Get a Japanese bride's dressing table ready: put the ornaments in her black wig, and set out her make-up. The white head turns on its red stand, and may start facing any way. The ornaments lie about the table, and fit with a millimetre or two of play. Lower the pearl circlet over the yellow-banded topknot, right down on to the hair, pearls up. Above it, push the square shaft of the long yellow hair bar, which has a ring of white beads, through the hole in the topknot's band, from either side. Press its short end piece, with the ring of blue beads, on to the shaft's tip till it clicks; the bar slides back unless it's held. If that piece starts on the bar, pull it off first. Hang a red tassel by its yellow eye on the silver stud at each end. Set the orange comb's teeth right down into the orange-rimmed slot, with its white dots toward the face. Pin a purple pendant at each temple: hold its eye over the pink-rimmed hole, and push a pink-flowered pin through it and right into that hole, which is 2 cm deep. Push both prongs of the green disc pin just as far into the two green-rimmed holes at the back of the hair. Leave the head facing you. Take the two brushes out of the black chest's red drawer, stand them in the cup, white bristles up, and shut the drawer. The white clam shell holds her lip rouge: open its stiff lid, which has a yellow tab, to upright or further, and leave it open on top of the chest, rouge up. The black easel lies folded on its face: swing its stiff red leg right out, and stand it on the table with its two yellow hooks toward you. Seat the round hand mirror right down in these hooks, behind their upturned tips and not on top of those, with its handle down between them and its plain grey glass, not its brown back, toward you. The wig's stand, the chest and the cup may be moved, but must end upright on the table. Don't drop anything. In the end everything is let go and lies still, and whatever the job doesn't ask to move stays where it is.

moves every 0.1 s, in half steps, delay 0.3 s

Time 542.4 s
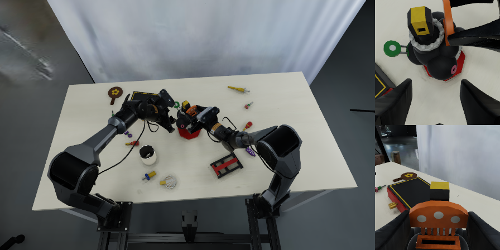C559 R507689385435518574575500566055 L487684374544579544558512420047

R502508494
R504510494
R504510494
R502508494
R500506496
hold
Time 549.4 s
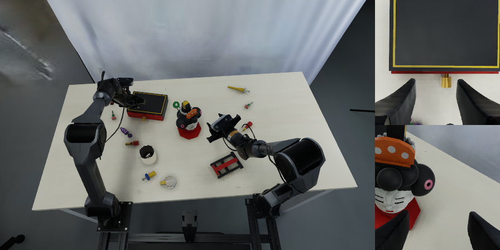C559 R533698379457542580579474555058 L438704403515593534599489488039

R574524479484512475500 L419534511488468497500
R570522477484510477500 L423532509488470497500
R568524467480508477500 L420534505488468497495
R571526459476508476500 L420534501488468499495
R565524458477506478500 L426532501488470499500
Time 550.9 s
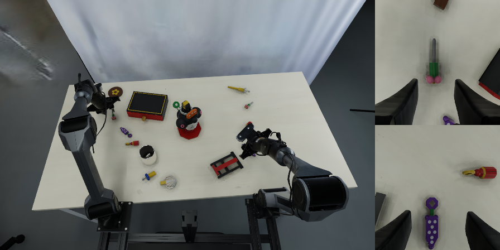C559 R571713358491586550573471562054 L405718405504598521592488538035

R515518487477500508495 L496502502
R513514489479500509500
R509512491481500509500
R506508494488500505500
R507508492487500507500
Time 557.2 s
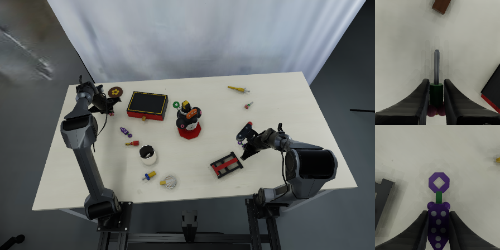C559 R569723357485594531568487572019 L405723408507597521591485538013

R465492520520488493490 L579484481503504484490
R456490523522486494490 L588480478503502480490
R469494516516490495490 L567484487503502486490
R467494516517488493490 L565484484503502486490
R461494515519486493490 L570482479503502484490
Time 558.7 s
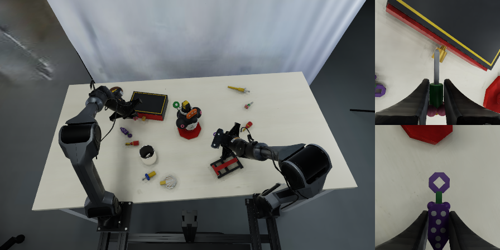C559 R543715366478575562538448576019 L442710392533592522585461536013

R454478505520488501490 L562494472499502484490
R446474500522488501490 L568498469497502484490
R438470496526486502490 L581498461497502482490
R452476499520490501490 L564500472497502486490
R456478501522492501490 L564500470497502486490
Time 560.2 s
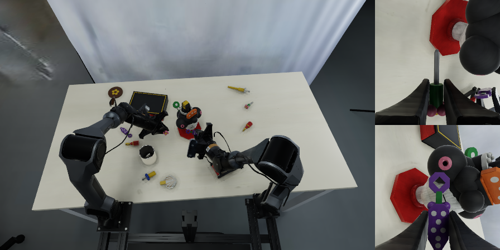C559 R512705368461545580522420556019 L480705369560579513571440538013

R483500517518504499490 L556486474497498484490
R489498509512504499490 L537492482499498490490
R494496506508502501490 L529494488499498492490
R498496502 L527494492499498492490
R500496502 L527494492499498492490
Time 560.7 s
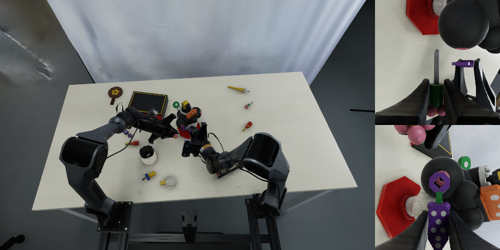C559 R507706372463537585522414546019 L492702363568573512564434540013

R500496502 L525494492500498494490
R500496502 L522496494500498494490
L520496493
L520496493498500494490
L520496493
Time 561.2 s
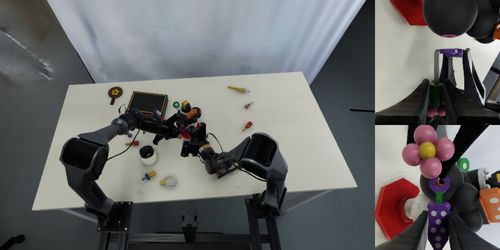C559 R507706372463536586522414545019 L496700362570570513561432540013

L516498495
L510500497
L506500498
L506500500
L506500500
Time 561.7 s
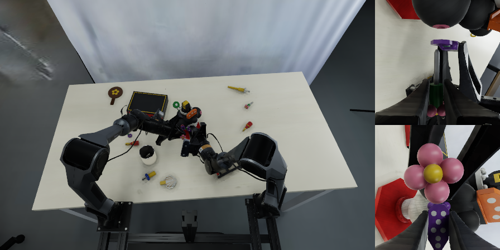C559 R507705372463534586522413544019 L499699361572569513560430540013

L506500500
L504502500
hold
hold
hold
hold
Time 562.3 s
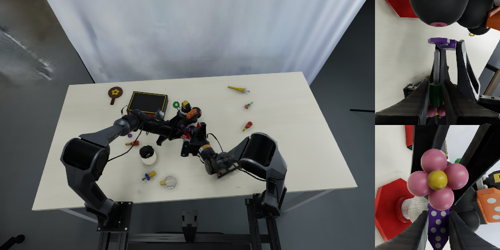C559 R507705372463534586522413544019 L499699361572568513559430541013

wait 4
R500502504 L500504504500498498490
R497504508 L497508510
R498504506 L497508508
R495502510 L495508512
R495500514 L495506514
R497500512 L495502514
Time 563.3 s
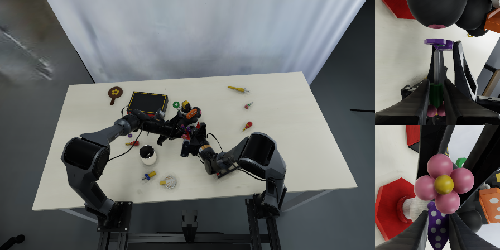C559 R507706372463535586522413544019 L500699362573567513558429540013

R499500508 L497498512
R500500506 L499494510
R500498504 L499492508
R500498504 L499492508
R500498504 L499492508
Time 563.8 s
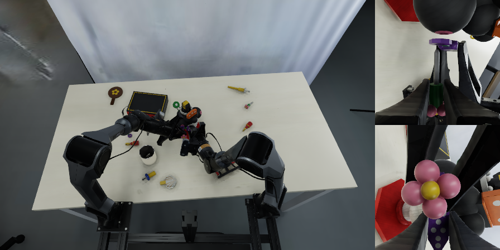C559 R506707373463535586522413544019 L499701362572568513558430541013

R500498504 L500494506
L500498504
hold
hold
hold
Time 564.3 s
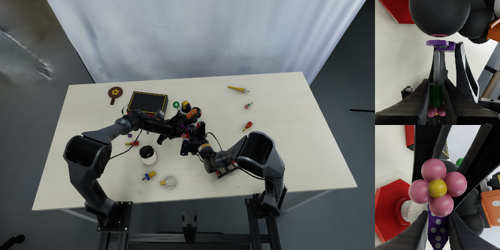C559 R506707374463534586522413544019 L499700364573567514558429541013

hold
L500498498
L498496498
L498496498
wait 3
L502496498502500500490
L502496498
L502496498
hold
hold
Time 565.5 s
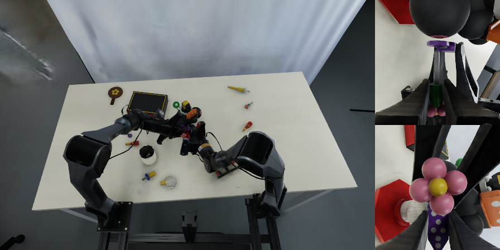C559 R506706374463534586522413544019 L499700364573567514557429541013

hold
hold
hold
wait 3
L498504502
L496506506
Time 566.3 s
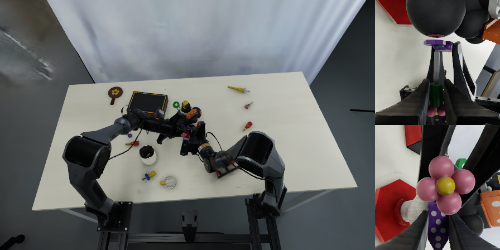C559 R506707374463534586522413544019 L499699364573567514557429541013

L495508510
L495508512
L497510514
L497510518
L497510520
L499508518
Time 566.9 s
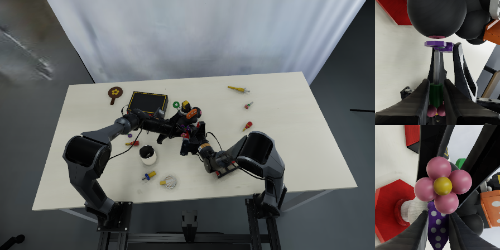C559 R506707374463534586522413544019 L499700364573567514558429540013

L499506516
L499506514
L499504512
L499504508
L498504506
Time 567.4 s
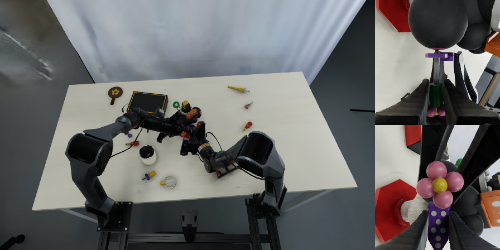C559 R506707374463534586522413544019 L499701367572567515558429541013

L498502506
L498502506
L498502506
L498502504
hold
hold
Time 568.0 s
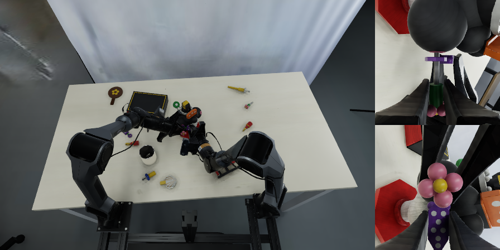C559 R506707374463534586522413544019 L499701367573567514558429541013

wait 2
R498500502500506500490 L500502504
R498500504500510502490 L499504508502502500490
R498502504500508500490 L499506510
L499504512
L497504512500504500490
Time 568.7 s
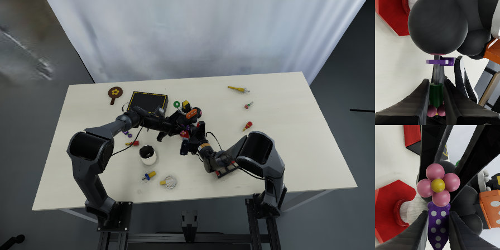C559 R506706374464534587523413543019 L498702368573567514558429540013

L497504512
R498502496 L497504510
L497504508
L498502506
L498502504
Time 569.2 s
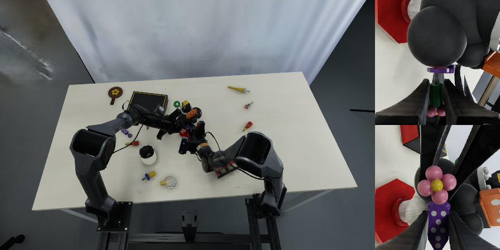C559 R506707375467534588524413543019 L498703371573567513558429540013

L498502504
L500502504
L500502504
L498502504
L500502504
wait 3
L500500500
hold
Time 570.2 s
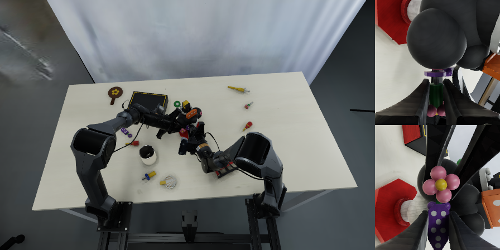C559 R506707374467534588524413543019 L498703371573567512558429539013

hold
hold
L500500498
L502500496
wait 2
L502500498500502500508
hold
L498500500500500500514
L496498502500500500506
R500500500500500500505 L488490497498500500505
L480482493
R500500500500500500514 L456472493500500502500
L436464492502500504500
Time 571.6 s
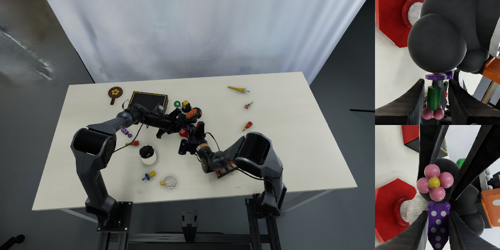C559 R506707374467534588524413543019 L497703372573567514559429539021

R500498494 L420470491503498508500
R503496488 L415482488503496512500
R507496486 L423490489503496512500
R514488475498500502500 L427494487501496514500
R520482465496500506500 L425496487501496514500
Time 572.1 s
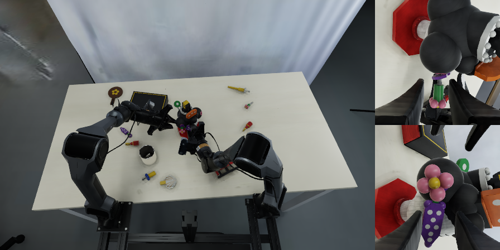C559 R506707374467534588524413543032 L486699375569569520560430538023

R522476465489500513500 L449498486499498508500
R522472469483500521500 L475500484
R518470475476498530500 L495500482
R517472481472496534500 L501498480
R509474489467496536500 L501498482
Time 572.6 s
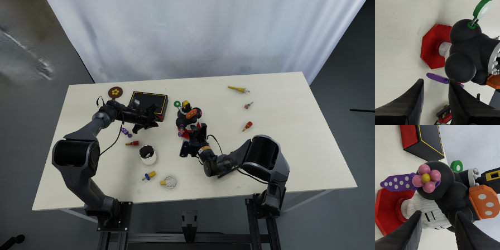C559 R508701369464534587530416545032 L471698376561575527564434538023

R496474494467496536500 L503498484
R476476502466494534500 L503500490
R459472513465494536500 L500500494
R452464523465494536500
R452460527466496534500
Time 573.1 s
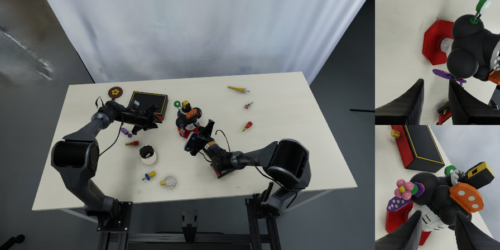C559 R508695367455539581548434558032 L472697374562575525565434538023

R462454533464500530505
R471448538462502527505
R485452541460506523500
R497456542457508519500
R511474539457512509500
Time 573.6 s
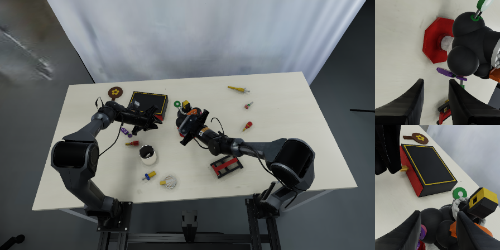C559 R498687374444544571561463571036 L472697373562575524565434538023

R522492536456516501500
R521510521468512496500
R527520518472516492500
R531520518477516490500
R531518518476516492500
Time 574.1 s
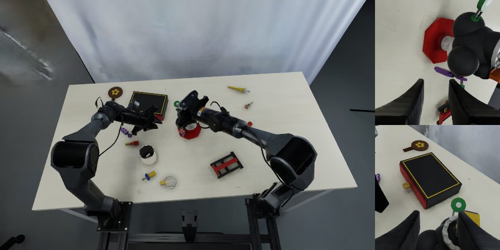C559 R497678382443554562569491572037 L472697373562575524565434538023

R527514516480514493500
R525512514484512493505
R525512512486512493505
R527510512486512493500
R527510512486510493500
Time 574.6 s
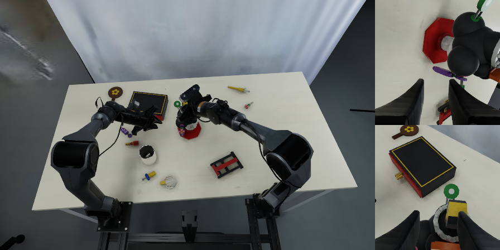C559 R501680385450564558575498566038 L472697373562575524565434538023

R523508510490508493500
R518508507494506494500
R512508503494504496500
R512508503496502496500
R510506501
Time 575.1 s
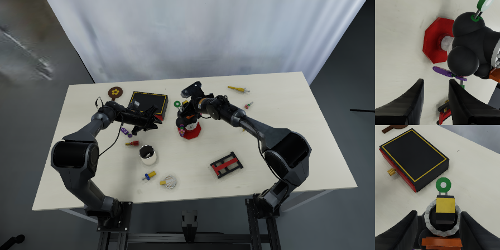C559 R503681387455569557579501561041 L472697373562575524565434538023

R510506501
R508504501
R506502502
R504500502
hold
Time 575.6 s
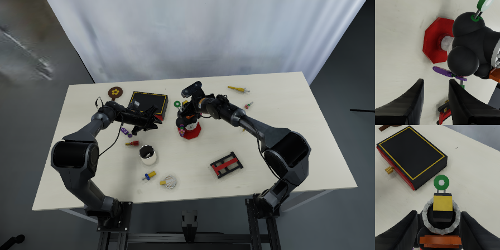C559 R504681387457571556580501560041 L472697373562575524565434538023

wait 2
R491514511
R484526523
R480532529502500500494
R480526529504500500494
R480516527
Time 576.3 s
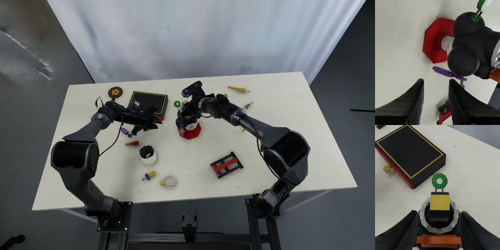C559 R504683388458572555580501560041 L472697373562575524565434538023

R485504517
R489498509
R492494503
R494492504
R494492504504500504478
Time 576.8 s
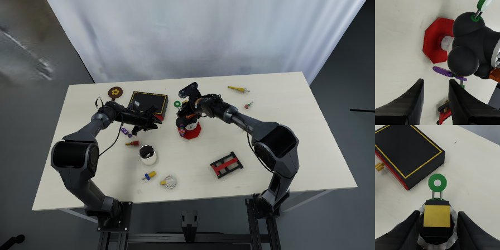C559 R502689393459573555580499560036 L472697373562575524565434538023

R494492504504500504478
R494494502502500504490
R496496502502500502492
R498496502502500502492
R498496502502500502492
